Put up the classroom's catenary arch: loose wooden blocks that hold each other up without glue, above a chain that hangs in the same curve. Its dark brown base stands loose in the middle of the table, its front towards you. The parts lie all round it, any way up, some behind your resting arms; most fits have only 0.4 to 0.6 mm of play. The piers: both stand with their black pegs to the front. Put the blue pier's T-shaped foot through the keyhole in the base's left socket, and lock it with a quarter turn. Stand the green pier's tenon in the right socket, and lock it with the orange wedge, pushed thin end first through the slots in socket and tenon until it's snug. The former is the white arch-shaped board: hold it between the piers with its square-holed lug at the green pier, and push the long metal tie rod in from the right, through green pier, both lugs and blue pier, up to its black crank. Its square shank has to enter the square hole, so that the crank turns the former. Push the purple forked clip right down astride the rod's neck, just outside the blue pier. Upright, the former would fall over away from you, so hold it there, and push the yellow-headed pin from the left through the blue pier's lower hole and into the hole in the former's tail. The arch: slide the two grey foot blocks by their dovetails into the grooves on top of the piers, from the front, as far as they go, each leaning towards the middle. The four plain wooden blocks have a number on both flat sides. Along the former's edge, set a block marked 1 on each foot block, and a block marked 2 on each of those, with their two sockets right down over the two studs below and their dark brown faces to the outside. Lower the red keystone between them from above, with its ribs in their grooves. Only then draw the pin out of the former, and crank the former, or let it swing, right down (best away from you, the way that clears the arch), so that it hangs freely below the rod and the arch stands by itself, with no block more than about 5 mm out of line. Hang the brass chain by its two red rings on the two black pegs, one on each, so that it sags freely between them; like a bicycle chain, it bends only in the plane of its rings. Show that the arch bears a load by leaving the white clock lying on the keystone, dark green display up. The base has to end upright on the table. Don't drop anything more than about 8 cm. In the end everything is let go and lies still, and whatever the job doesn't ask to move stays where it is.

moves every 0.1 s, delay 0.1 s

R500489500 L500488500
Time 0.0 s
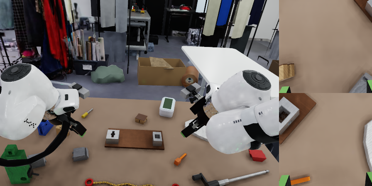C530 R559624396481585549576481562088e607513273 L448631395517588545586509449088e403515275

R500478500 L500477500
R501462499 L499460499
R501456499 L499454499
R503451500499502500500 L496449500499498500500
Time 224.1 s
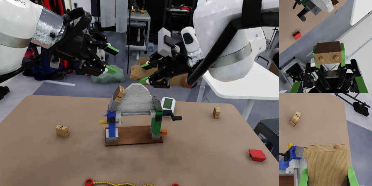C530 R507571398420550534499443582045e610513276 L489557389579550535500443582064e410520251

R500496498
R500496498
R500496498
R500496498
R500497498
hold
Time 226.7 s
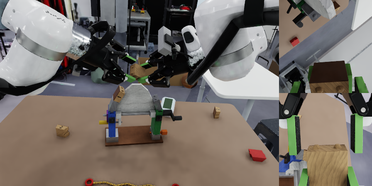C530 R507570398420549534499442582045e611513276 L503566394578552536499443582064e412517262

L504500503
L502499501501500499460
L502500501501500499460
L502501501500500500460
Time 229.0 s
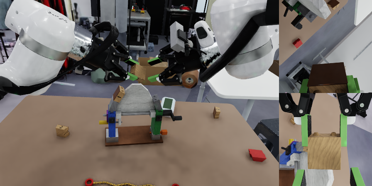C530 R517566396421550535498440580057e615514270 L504567395579551534508436576044e412517264

R526503508505501491486 L502500501507508502490
R528507514507501488486 L502500501509509503490
R526509515506501489488 L501500502508508503490
R524509515506501489500 L501501501509508503490
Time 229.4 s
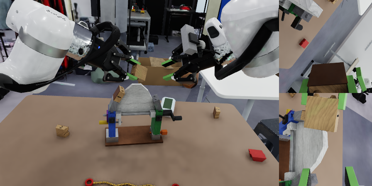C530 R529567400429558540490435575044e616514266 L505567395581550531519428566044e411516266

R525511518507500486500 L502501500510510504490
R522511517505501488500 L502500501508508503490
R520510517505501489500 L502500503508508503490
R523511519507500487500 L502501502511509503490
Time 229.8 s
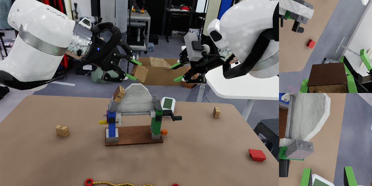C530 R539571406440565546479432570042e614514267 L505567395582550527531421553044e411516268

R521512517505500488500 L502502502508508503490
R521512516504500488500 L502501502508508503490
R523511518505499486500 L503501503510509504490
R522512516505500488500 L502501503508507503490
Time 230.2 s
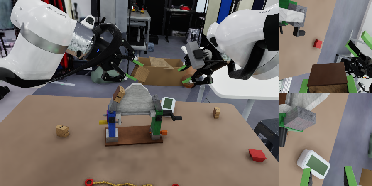C530 R548576413452572550466432565042e612513269 L506567395582551524541416537044e411516270

R521512516504499488500 L503503504508508503490
R524513516505498486500 L504502504510509504490
R524513516503499488500 L503502505509508503490
R521514516503499489500 L503502504508508503490
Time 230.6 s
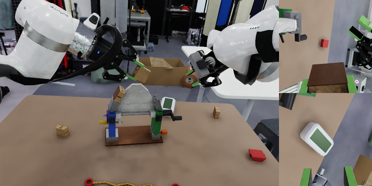C530 R559582419465576554452436560042e609513272 L507568397582552521549415520044e411516274

R522514516503497486500 L503503504509509504490
R524514515503498487500 L503503505508507504490
R522514515502498488500 L504503506509507504490
R523515515502496487500 L504503506510509504490
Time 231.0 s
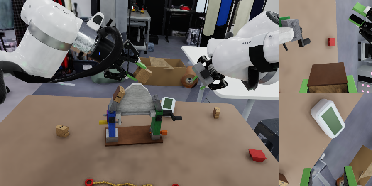C530 R568588424477580556439444556042e607513277 L508569398582554519555417503044e411516277

R523515515501497488500 L504503507508508504490
R523515516501496488500 L505504508509509505490
R524516515501495487500 L505504508512511506490
R516511510500497492500 L505503505507507503490
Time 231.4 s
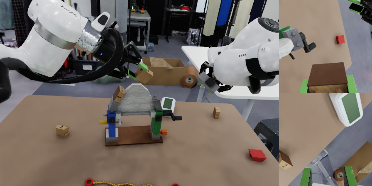C530 R579595429489583555427455552042e606513283 L510571401580558516560422482044e411516281

R514511511500496493500 L504505507507507503490
R517512511500494490500 L505505508511511506490
R527519515499495488500 L507505510512512507490
R525518516499495488500 L508506511512512507490
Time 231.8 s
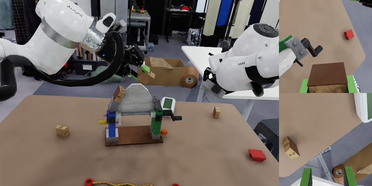C530 R587601433496584554418467547042e606514288 L511573403578561514562430463044e412516286

R520515514499493489500 L507506510512513507490
R521515513499493490500 L507505510512513508490
R521516513498494491500 L506505511511513508490
R519515514498494492500 L506506510511513508490
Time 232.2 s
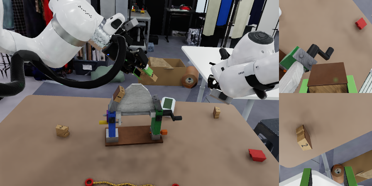C530 R597608438505585552410481540042e606515296 L514575407573568511559446440044e413518293

R517514513498494492500 L507506509510513508490
R518514512498494493500 L507505509510513508490
R516514511499495494500 L506505508510514508490
R513513511499495495500 L505505507510514508490
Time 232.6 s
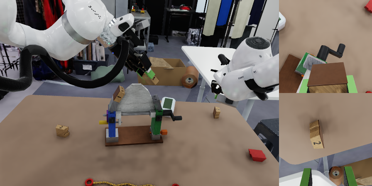C530 R605615442510586549406492533042e606517302 L516578411566575509551464422044e415520300

R508512511500496496500 L504505506510514508490
R506511510500498497500 L504504505510514508490
R504510509 L503503503509514508490
R504509508500499498500 L503503502508514509490
